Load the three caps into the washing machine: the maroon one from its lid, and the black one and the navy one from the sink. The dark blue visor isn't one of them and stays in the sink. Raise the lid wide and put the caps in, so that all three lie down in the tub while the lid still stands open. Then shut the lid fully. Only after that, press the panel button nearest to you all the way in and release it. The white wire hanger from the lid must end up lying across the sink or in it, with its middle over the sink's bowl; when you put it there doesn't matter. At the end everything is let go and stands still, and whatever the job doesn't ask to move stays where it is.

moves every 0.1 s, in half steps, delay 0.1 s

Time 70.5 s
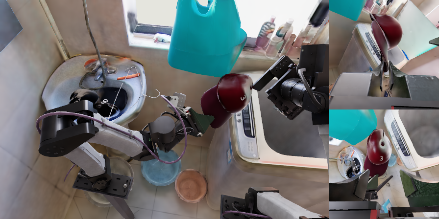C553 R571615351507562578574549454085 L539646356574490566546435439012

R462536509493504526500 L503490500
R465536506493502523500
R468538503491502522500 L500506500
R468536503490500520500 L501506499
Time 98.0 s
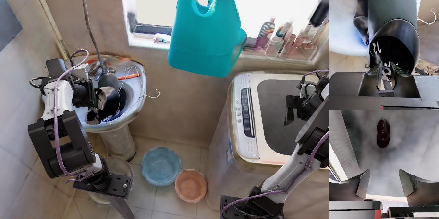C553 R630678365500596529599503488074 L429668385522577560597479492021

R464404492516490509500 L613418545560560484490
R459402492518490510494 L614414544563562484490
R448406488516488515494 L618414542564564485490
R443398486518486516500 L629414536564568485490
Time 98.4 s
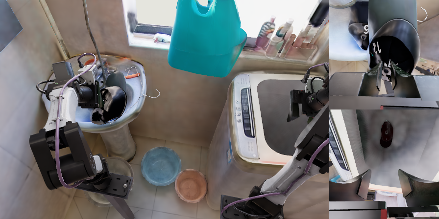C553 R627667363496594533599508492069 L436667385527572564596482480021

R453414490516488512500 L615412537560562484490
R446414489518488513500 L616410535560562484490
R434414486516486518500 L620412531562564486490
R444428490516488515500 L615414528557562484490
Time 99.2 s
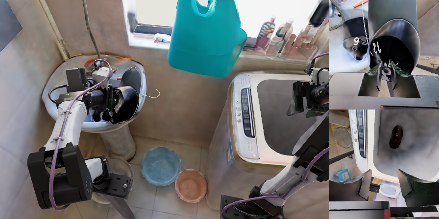C553 R616651359482590540598518502069 L449666384538563568591490459021

R422428491521482519500 L621406518560566484490
R432438495519486515500 L615408515556562483490
R419434497521482516500 L618406512557564484490
R405432495522478520500 L624404509559566486490
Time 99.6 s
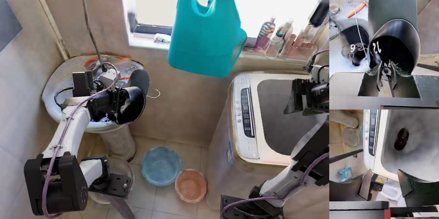C553 R610646358475587543597524507069 L454665384542559569587495451021

R418442498519482517500 L617406508554564485490
R413440494519480520500 L615406504554564485490
R405442492520480523500 L616404503557564484490
R389440491523476526500 L630404496562570486490
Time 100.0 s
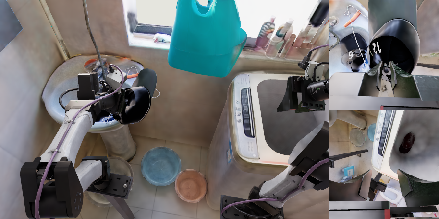C553 R601641357466583545594530516069 L461665384549555568581500441021

R408446492521480522500 L616404497557564484490
R403450488518480525500 L613402497557562484490
R426464490512484522500 L599402501552556485490
R412464487514480526500 L612402493554562485490
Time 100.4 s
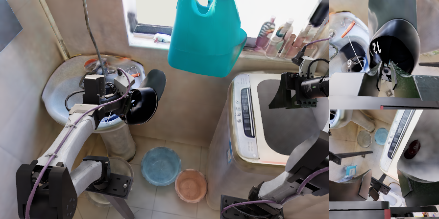C553 R591636357457577547590534526069 L467664383556550566574507433021

R400458485516478528500 L617402490556564486490
R384450482519476530500 L625402487559568486490
R406452485517482526500 L611402487554560485490
R434462486512490522500 L592402491549552482490
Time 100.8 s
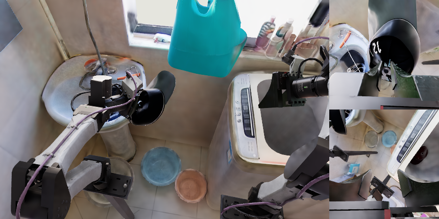C553 R579633356446570546584539537069 L475663382562547563565514425021

R430462488511488524500 L596404489551554482490
R407458486513484528500 L611402482553560483490
R417460487513484525500 L608404479551560482490
R413452486517484529500 L611402479551562482490
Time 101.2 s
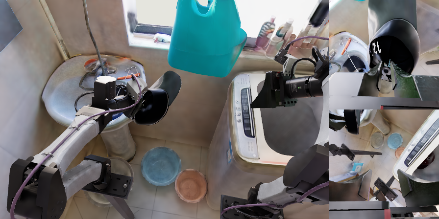C553 R571631354439566544578545543069 L479662382566544561559520422021

R437458495517490523500 L597406482547556481490
R450466498512492519500 L618404474553564483490
R466468502512496514500 L636404466559572486490
R475472501511496512500 L624406467556568483490
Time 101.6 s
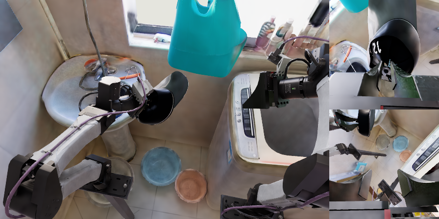C553 R566629353434562543575548546069 L485661381571542557550528418021

R475472501512496511500 L626402465557570482490
R476474500512496511500 L605402471551560479490
R479476500509496508500 L621398464556566480490
R487484499506498505500 L609398463550562478490
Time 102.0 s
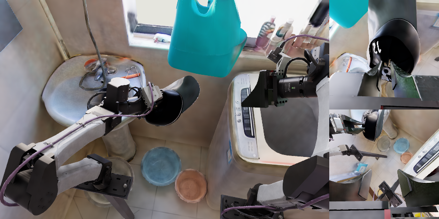C553 R564627353432558545573548548069 L493661380576540552539537415021

R493492502 L596398465546556476490
R499496501 L601394462547558475490
L599394462544556475490
L611396458547562475490
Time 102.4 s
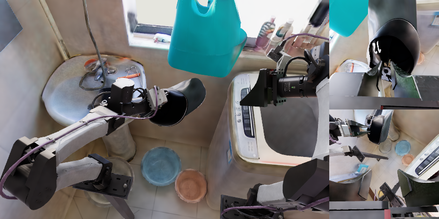C553 R563626353431556545572549549069 L497661379579539548531542415021

L599392462543556474490
L592388464541552472490
L594384461544556472490
L593382463542554471490
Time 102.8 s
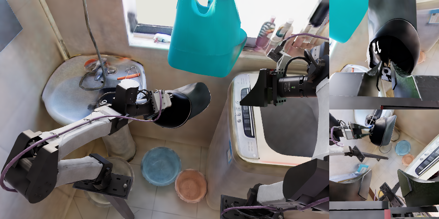C553 R563626353431556545572549549069 L500662379580540545525546415021

L590382463539552468490
L585380466538548467490
L582378466536548466490
L582380463535548467490
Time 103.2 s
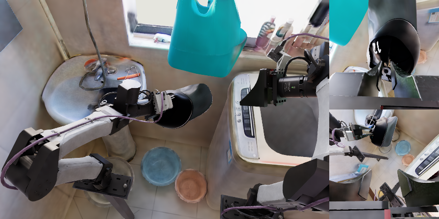C553 R563626353431556545572549549069 L501662379581539544523548415021

L582382463534548469490
L575390465532546470490
L570410464530546473490
L563434463524544479490
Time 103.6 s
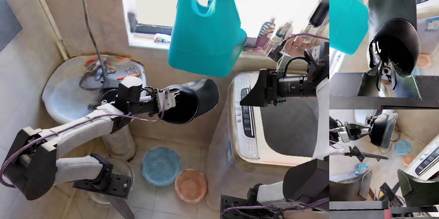C553 R563626353431556545572549549069 L507653378587530540518555419021

L558452463522540485490
L552460466516536488490
L548464468516534488490
L547462469516532488490
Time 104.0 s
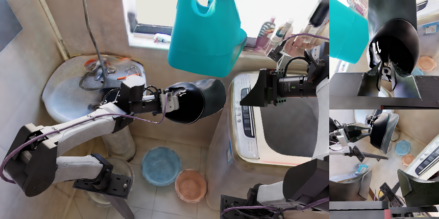C553 R563626353431556545572549549069 L512651376590528535512560421021

L547464469515532489490
L544464469514532488490
L535464473511528488490
L530468473509526487490
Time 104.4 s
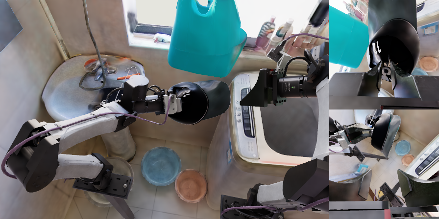C553 R563626353431556545572549549069 L515651376591527532508563423021

L527468473506526487490
L528470472506526487490
L527470473506524487490
L523474475505522488490
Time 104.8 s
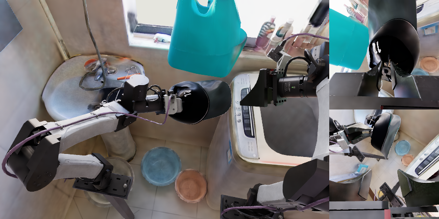C553 R563626353431556545572549549069 L516649375592525530507564424021

L519480476504520490490
L516488479501516493490
L509494484498512496490
L504500490499506499490
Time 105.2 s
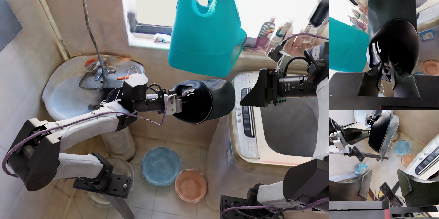C553 R563626353431556545572549549069 L518646373595520524505566425021

L501502493
L499504499
L499504499
L497504500
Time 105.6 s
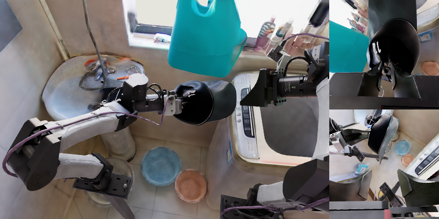C553 R563626353431556545572549549069 L519646372596520522503566425021

L497504500
L499504501
L499504501
L499504501
L499504501
L499504501
L499504501
L497504503511498502490
L496504504523498502490
L497504506533500503490
L495506506540500504490
L495502509544498502490
L495500509547498502490
